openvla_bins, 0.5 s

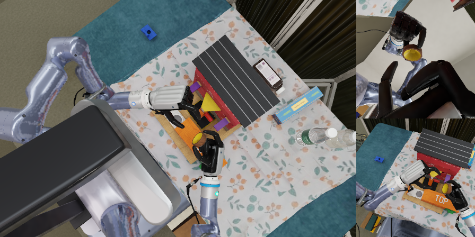R 69 67 826, -44 -55 -71, 54 -79 28, 50, tips -36 60 130, -37 130 137, -33 84 80, -50 84 71, -68 90 65. L 38 8 820, 47 88 -6, 67 -41 -62, 63, tips 47 50 130, 50 131 139, 39 83 80, 54 85 69, 70 91 59. Camera 1108, 0 -16 -99

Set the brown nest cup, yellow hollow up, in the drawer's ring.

126 119 122 135 116 129 0 128 128 128 128 128 128 128 128 128 128 128 128 128 128 128 128 128 128 128 128 128 182 128 128 128 128 128 128 128 128 128 128 128 128 128 128 128
